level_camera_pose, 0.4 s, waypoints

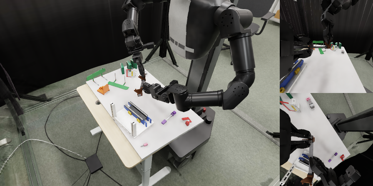R 26 803 994, 29 92 -25, -12 -23 -97, 4. L 17 808 887, -59 38 72, 28 92 -26, 10. Camera 964, 0 70 72, 100 0 0
R507701499529592475488477403004 L504702472441538572528592474010

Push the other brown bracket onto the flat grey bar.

R506701498529592474488476404017 L505702472442538572528592474000
